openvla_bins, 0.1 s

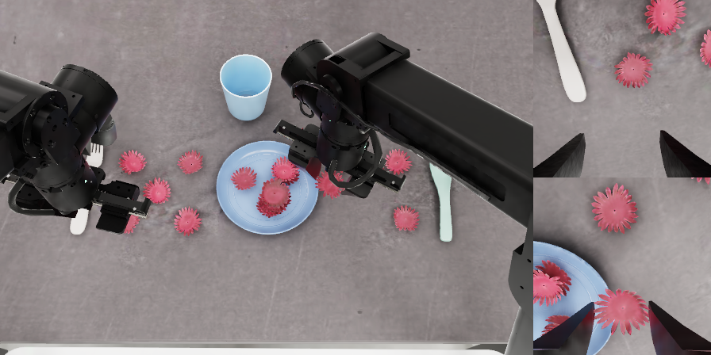R 87 7 733, -1 44 90, 86 46 -21, 39. L -219 50 671, -2 43 90, 97 24 -9, 54. Camera 730, 2 -42 -91

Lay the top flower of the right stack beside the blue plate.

135 136 127 126 133 138 83 128 128 128 128 128 128 156
